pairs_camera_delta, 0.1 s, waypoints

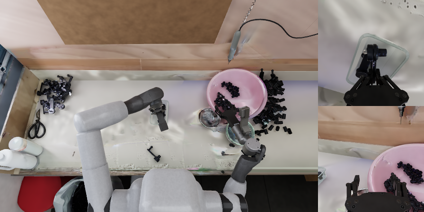R 346 -2 1019, -28 -75 60, 96 -25 15, 72. L 1 41 1127, 9 29 95, -95 30 0, 6. Camera 1126, 2 -39 -92

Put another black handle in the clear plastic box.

L: position x=-2 y=+4 z=+7 grip=-6
